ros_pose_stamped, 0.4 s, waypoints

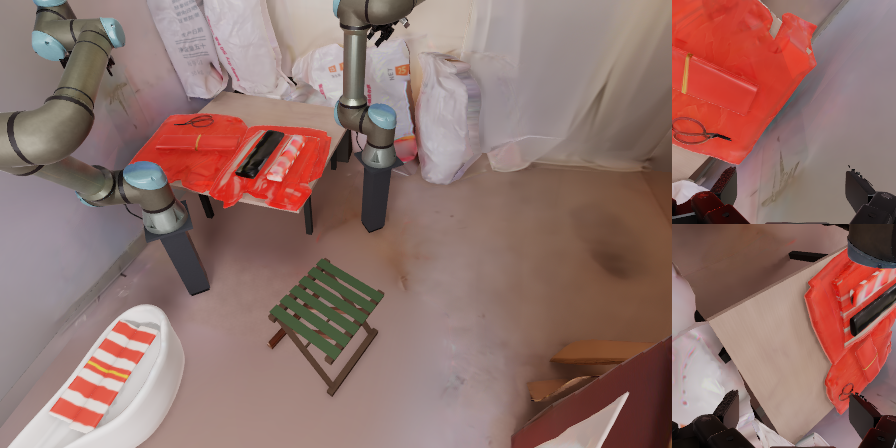R 400 -613 768, 11 65 -75, -40 72 56, 87. L 374 509 835, 46 0 -89, -1 100 0, 88. Camera -1121 272 1372, 63 -29 -72, -42 -91 -1
right_pose: {position: {x: 0.3999, y: -0.6127, z: 0.7681}, orientation: {x: -0.173, y: 0.920, z: 0.329, w: 0.121}}
right_gripper: {position: 0.0872}
left_pose: {position: {x: 0.3743, y: 0.5092, z: 0.8351}, orientation: {x: -0.004, y: 0.972, z: 0.000, w: 0.234}}
left_gripper: {position: 0.0876}

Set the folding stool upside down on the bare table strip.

right_pose: {position: {x: 0.3916, y: -0.6273, z: 0.7768}, orientation: {x: -0.147, y: 0.921, z: 0.334, w: 0.133}}
right_gripper: {position: 0.0876}
